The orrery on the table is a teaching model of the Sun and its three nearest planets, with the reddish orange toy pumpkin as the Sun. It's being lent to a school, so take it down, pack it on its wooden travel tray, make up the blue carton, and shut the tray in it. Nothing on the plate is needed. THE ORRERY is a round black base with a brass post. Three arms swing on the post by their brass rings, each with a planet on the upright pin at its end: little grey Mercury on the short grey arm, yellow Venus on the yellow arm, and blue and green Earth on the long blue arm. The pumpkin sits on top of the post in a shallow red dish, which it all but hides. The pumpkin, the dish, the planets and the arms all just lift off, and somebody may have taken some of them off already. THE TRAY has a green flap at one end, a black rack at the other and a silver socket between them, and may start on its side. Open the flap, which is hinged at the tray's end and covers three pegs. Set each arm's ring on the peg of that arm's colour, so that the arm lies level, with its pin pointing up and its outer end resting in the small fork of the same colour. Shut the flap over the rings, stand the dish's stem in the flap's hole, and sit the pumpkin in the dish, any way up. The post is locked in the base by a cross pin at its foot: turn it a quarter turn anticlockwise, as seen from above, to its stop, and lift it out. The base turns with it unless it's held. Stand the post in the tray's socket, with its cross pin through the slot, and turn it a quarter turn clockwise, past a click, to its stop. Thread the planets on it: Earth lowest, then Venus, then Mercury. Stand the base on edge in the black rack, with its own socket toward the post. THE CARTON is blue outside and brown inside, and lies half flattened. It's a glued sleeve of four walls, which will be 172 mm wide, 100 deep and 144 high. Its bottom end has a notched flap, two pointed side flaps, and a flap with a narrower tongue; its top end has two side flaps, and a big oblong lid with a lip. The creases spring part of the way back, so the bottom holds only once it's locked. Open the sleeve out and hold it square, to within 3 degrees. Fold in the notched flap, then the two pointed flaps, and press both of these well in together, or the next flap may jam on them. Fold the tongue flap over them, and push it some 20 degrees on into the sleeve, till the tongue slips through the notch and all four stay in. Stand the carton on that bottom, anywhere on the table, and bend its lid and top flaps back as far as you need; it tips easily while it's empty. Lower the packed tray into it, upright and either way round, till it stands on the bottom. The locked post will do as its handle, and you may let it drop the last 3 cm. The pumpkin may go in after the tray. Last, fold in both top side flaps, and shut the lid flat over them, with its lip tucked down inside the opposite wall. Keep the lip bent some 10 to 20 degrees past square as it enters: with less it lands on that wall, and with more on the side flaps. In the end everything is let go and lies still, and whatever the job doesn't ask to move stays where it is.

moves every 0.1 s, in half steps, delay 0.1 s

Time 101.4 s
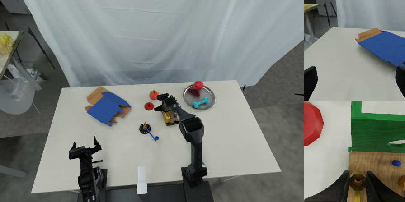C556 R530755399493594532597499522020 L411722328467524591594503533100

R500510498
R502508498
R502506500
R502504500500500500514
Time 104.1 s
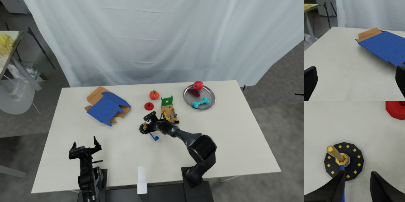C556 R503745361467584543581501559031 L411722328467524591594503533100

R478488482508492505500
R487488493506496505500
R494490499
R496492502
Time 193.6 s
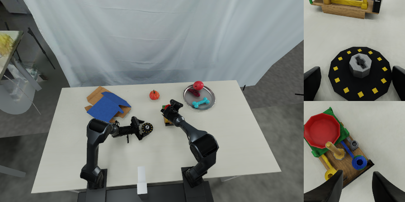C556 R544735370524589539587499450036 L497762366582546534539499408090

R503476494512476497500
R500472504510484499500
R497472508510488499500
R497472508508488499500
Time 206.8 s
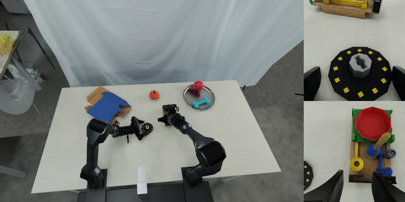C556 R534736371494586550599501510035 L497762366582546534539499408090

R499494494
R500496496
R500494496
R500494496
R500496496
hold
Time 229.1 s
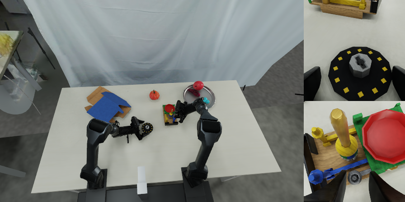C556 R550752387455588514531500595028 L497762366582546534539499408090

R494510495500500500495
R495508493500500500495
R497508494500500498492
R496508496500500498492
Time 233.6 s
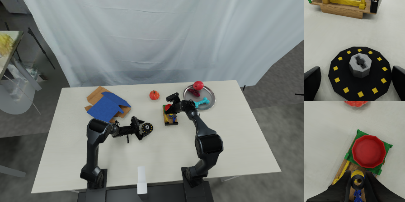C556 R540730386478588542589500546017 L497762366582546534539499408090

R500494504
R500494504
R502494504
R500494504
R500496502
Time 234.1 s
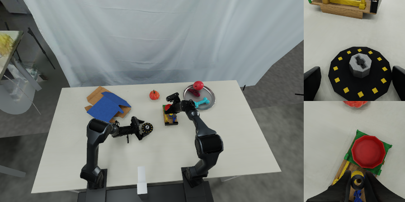C556 R540729387478587543589500546017 L497762366582546534539499408090

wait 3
R502500500
R504502502498500500500
R504506502
R504510500496500500500
R504514498
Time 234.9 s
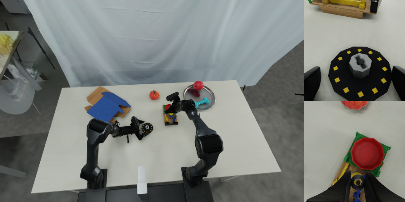C556 R540729387478587544589500546017 L497762366582546534539499408090

R504518498494500499500
R504520498492500499500
R504520498492500499500
R504516498494500499500
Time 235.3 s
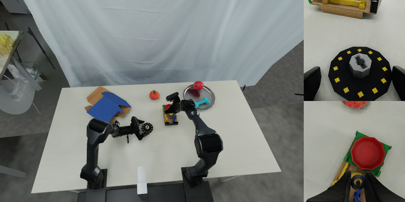C556 R540730387478588543589500546017 L497762366582546534539499408090

R504514496
R505514494
R505514494
R506514497
R506512497
R505512494
R503512494
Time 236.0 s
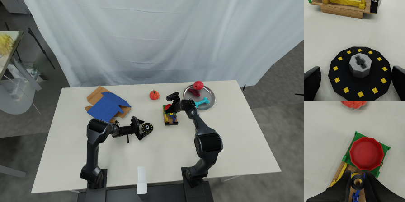C556 R541730388478588543589500546017 L497762366582546534539499408090

R501512492
R501512492
R501512494
R501510494
R501510494
R502508496
R502508496
R502508496
R500508496
R500508496
R500506496
R500506496
R500508496
R500508496
R500506496
R501504494
R501504494
R503502492
R503500492
R503498492
R503498490
R503498490
R503498492
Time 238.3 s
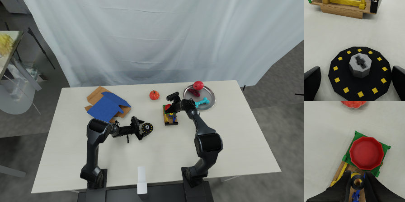C556 R541730388478588542589501545017 L497762366582546534539499408090

R503498494
R503498494
R501498494
R501498494
R501498494
R501498494
R501498494
R500498496
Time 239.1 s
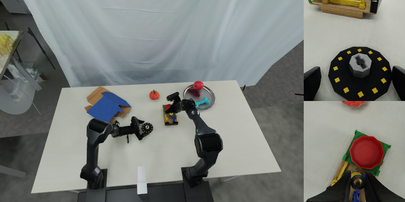C556 R541730387478588542589501546017 L497762366582546534539499408090

R500498496
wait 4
R500496502
R500494502
R500494504
R500492504
R500492504
R500492502
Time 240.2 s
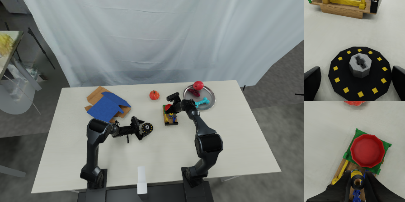C556 R541731386478589540589501546017 L497762366582546534539499408090

R499488508
R499486512506502501500
R497486514506502501500
R497486514506502501500
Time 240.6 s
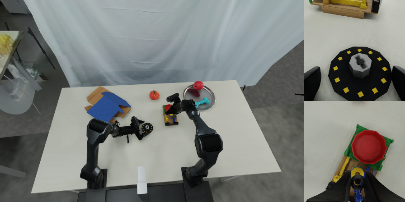C556 R541731385479590538589502546017 L497762366582546534539499408090

R497486512506500501500
R497486512506500501500
R497486512506500501500
R497486512
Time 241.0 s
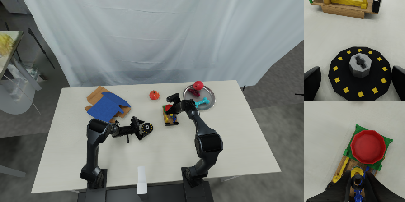C556 R541731385479590539589501546017 L497762366582546534539499408090

R497488510
R495492506
R496496504
R498496504
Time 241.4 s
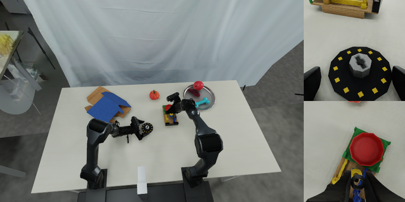C556 R541730386479589540589501546017 L497762366582546534539499408090

R498496504
hold
hold
hold
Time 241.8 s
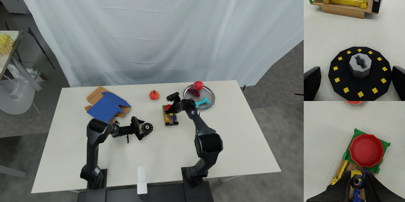C556 R541730386479589541589500546017 L497762366582546534539499408090

hold
R500502498
R500504496
R500508496498500500500
R501512494
R501514494494500499500
R501516492494500499500
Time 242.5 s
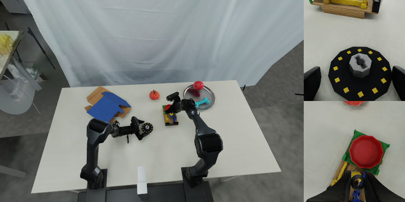C556 R541730387479589541589500546017 L497762366582546534539499408090

R501516492494500499500
R501514492
R501512492
R501512492
R501512492
R501512492
R501512492
R501512494
R501512494
R501510494
R501510494
R501510494
R501510494
R501508494
R501508494
R500508496
R500508496
R500508496
R500508496
R500506496
R500506496
R502506496
R500506498
R500506498
R500506498
R500506498
R500506496
R500506498
R500506498
R500500496
R500494496500500500500
R498490498502500500500
R496484498
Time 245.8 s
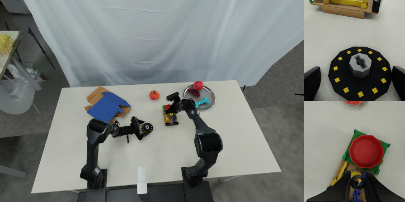C556 R541730387479589541589500545017 L497762366582546534539499408090

R498486498
R498486498
R498486498
R500486498
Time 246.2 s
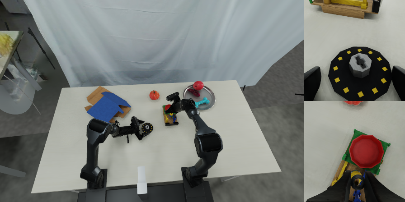C556 R541730387479589541590501544017 L497762366582546534539499408090

R500486498
R498486498
R500486498
R500488502
R502488504
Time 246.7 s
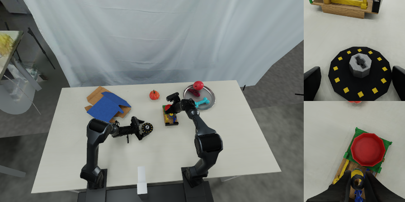C556 R541730385479590539589501545017 L497762366582546534539499408090

R499488506506498501500
R499490506
R499490506
R497486510508500501500
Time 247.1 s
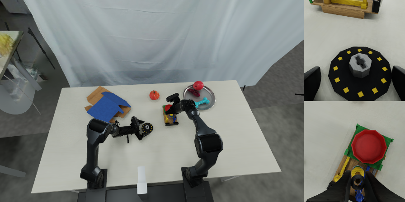C556 R541731385479590538589501546017 L497762366582546534539499408090

R497486510506500501500
R499488510506500501500
R499490510
R499492510
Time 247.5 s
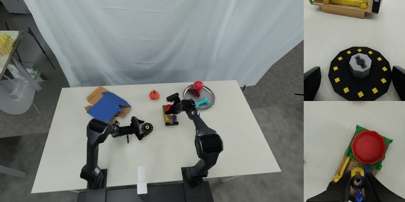C556 R541730385479590539589501546017 L497762366582546534539499408090

R499492508
R499494506
R500496504
hold
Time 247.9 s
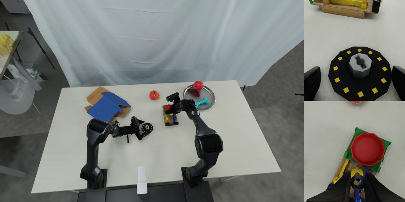C556 R541729386479589540589500546017 L497762366582546534539499408090

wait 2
R500502500
R500506500
R500508500498500500500
R500510498
R500514496494500499500
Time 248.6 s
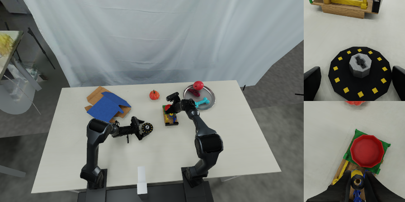C556 R541729386479589541589500546017 L497762366582546534539499408090

R500516496
R500518496494500499500
R500518496494500499500
R500518496494500499500
R500516496
R500514496
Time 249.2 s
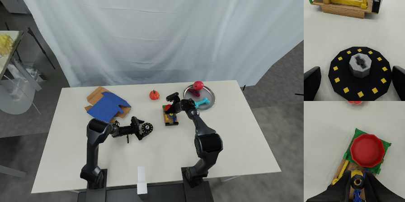C556 R541730386479589540589500546017 L497762366582546534539499408090

R500512496
R500512496
R500510496
R500506496
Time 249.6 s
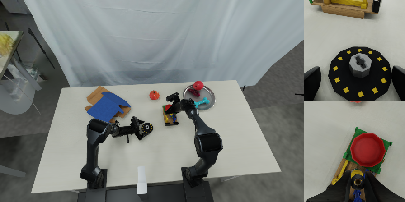C556 R541731386479590539589500546017 L497762366582546534539499408090

R500504496
R500502496
hold
hold
hold
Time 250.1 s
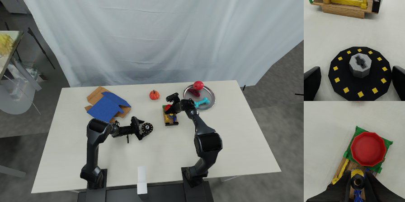C556 R541731386479590539589501546017 L497762366582546534539499408090

hold
R502510498504500502500
R504518498510498503500
R506530499510498503500
R508528503510500503500
